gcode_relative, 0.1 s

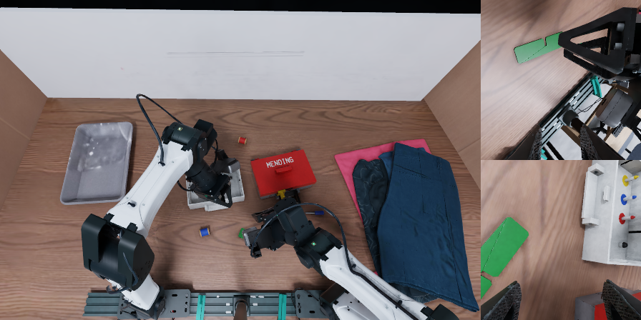R 216 -43 100, 35 56 -75, 78 26 57, 53. L 248 50 207, -34 -48 -81, -40 -70 59, 25. Camera 41 18 876, 45 -1 -89, 0 -100 1

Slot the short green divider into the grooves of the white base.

T1 G91 G1 X-3.7 Y-2.5 Z-2.7 A-1.1 B2.5 C-2.8 S53.6
T2 G91 G1 X0.1 Y0.3 Z0.4 A0.0 B0.0 C0.0 S23.9
